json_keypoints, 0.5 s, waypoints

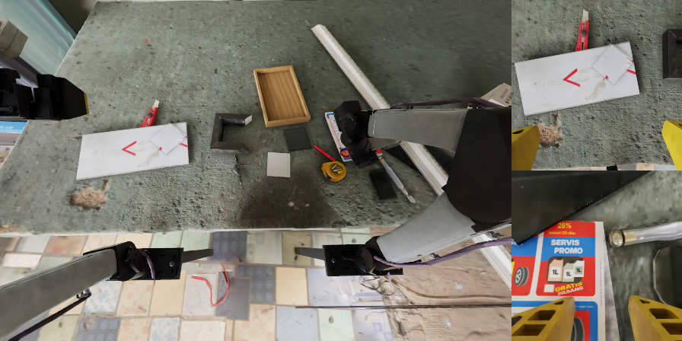R 321 -385 26, 9 -65 -76, -98 -20 5, 41. L 276 350 316, 52 0 -86, 0 -100 0, 94. Camera 44 -3 561, 39 -1 -92, -2 -100 1
{"right": {"points": [309.8, -307.8, 116.4, 350.7, -379.5, 24.3, 291.3, -391.5, 27.2]}, "left": {"points": [213.9, 350.1, 419.3, 275.7, 292.9, 316.4, 275.9, 407.3, 316.6]}}

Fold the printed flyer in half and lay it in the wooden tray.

{"right": {"points": [310.2, -307.4, 96.6, 333.3, -382.3, 5.2, 313.7, -386.1, 5.6]}}
